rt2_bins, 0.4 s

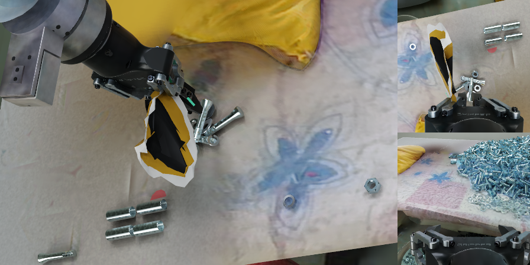R 297 -330 111, 78 23 -58, 26 -96 -3, 103. L 552 224 41, 4 -1 -100, 21 98 0, 12. Camera 109 -233 710, 46 49 -74, 4 -84 -54

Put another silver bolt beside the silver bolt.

0 128 128 128 128 128 128 0 131 130 127 127 128 122 226
